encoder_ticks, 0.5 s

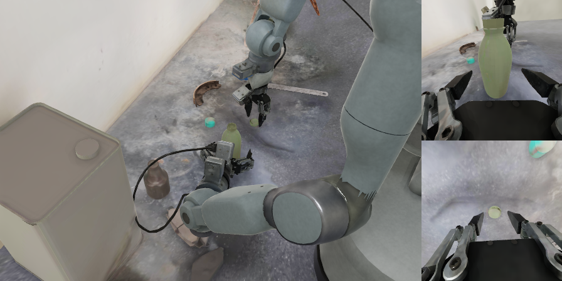R joints 13 75 -119 73 86 -26 -2, 389 -155 17, 1 0 -100, 94 -34 1, 56. L joints 58 -72 -7 -47 -7 -36 54, 365 19 59, 30 -91 -28, -95 -32 1, 101. Camera -25 701 890, 39 -58 -72, -83 -56 0
2193,2899,697,2882,3025,1757,2030,56,2711,1228,1974,1517,1970,1635,2660,101

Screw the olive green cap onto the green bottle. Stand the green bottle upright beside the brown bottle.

2190,2900,697,2878,3024,1757,2027,56,2706,1224,1977,1523,1973,1632,2656,101
